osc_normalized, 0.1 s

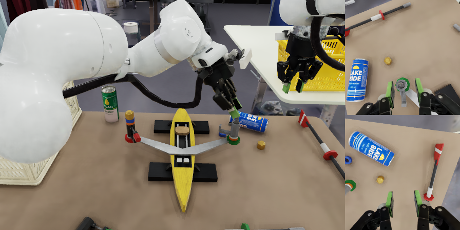R 654 -382 193, -1 0 -100, 17 -99 0, 41. L 567 -191 164, -19 -58 -79, -95 31 0, 40. Camera -93 -8 585, 83 1 -56, 2 -100 2

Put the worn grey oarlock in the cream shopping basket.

[0.000, 0.000, 0.000, 0.000, 0.000, 0.000, 0.07, 0.004, -0.016, 0.000, 0.000, -0.005, -0.015, 0.09]
